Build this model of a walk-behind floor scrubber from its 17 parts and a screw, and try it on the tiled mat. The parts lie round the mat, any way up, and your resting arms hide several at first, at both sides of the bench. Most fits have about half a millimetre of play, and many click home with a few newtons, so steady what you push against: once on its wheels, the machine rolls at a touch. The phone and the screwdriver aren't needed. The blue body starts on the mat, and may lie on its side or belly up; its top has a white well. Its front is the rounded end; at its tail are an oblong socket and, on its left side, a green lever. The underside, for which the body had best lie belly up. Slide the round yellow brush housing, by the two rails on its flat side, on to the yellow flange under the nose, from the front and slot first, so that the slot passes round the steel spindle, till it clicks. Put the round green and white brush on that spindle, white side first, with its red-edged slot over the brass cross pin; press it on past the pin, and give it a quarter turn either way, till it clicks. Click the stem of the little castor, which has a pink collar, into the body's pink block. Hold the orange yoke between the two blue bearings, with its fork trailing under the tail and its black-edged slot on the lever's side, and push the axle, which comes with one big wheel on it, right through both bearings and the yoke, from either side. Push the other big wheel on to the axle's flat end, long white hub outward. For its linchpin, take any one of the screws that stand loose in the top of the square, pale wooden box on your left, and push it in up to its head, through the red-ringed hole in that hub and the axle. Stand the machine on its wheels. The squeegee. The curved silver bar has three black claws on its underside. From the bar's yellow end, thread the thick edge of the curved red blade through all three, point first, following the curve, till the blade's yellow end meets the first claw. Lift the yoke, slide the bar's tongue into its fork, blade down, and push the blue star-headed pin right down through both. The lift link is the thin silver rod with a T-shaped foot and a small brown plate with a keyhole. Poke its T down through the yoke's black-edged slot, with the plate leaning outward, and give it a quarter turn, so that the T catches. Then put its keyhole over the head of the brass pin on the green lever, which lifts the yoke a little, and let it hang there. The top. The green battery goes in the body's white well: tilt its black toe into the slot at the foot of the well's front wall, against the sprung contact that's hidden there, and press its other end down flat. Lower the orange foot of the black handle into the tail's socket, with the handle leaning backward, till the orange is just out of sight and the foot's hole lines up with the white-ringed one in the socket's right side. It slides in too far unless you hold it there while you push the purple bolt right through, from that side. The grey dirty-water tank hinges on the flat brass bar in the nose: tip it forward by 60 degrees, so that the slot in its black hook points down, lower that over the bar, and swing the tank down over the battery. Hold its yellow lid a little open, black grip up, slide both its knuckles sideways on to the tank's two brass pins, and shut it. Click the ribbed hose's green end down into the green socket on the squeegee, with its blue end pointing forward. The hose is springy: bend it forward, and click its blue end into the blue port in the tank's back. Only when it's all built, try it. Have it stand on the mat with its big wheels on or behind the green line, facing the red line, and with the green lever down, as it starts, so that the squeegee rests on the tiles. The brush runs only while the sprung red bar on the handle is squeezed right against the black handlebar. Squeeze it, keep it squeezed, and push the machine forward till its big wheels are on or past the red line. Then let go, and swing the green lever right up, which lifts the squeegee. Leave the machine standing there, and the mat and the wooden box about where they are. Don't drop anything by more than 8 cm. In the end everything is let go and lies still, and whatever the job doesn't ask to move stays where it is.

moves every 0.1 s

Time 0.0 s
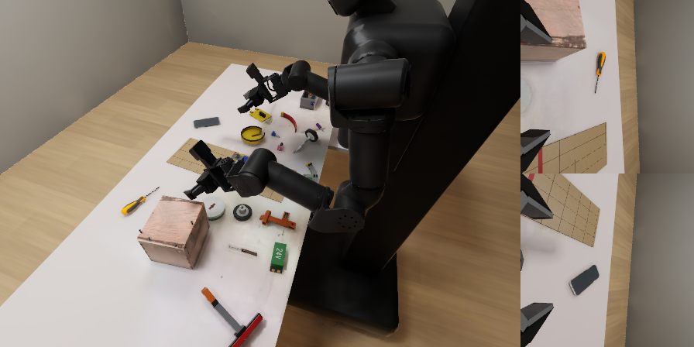C547 R470671511418556515518500598107e596640481 L437677399428560534543501590107e554641351

R513496495499499495500 L514495500498501496500
R527492490499499489500 L527489501495502491500
R530487490499499489500 L531484502494502491500
R530486489499499489500e503497514 L530483503495502491500e492499493
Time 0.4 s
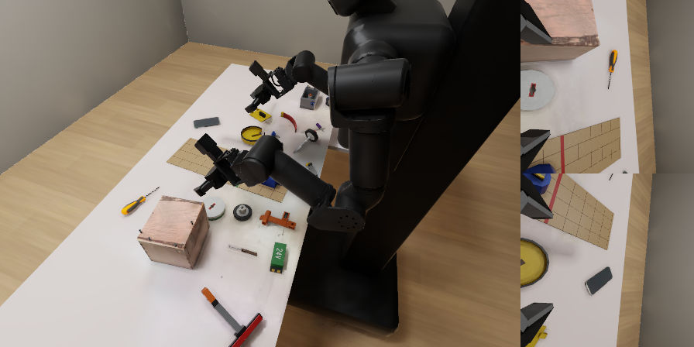C547 R481669506428568513517500598107e597639482 L449674399437572530545502589107e554641351

R531487489499499489500e500498515 L530483503495503491500e489500495
R529485492500498489500 L528482501494503492500
R529486491499498489500 L529483503497503494500
R514489495499499495500 L516489503498501495500
